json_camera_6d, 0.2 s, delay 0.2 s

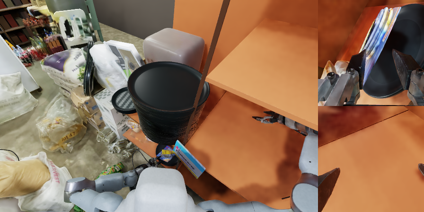R 612 52 903, -37 -14 92, 90 -28 32, 101. L 17 441 1228, 75 -28 60, 21 96 19, 36. Camera 1305, 1 -67 -74
{"right": {"position": [0.612, 0.052, 0.903], "rotation": [-0.210, -0.950, -0.233, 0.904, -0.279, 0.324], "gripper": 0.101}, "left": {"position": [0.017, 0.441, 1.228], "rotation": [0.630, 0.013, -0.777, 0.210, 0.960, 0.186], "gripper": 0.036}}

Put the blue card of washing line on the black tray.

{"right": {"position": [0.612, 0.052, 0.903], "rotation": [-0.210, -0.950, -0.233, 0.904, -0.279, 0.324], "gripper": 0.101}, "left": {"position": [0.067, 0.442, 1.232], "rotation": [0.521, 0.186, -0.833, -0.032, 0.980, 0.198], "gripper": 0.000}}
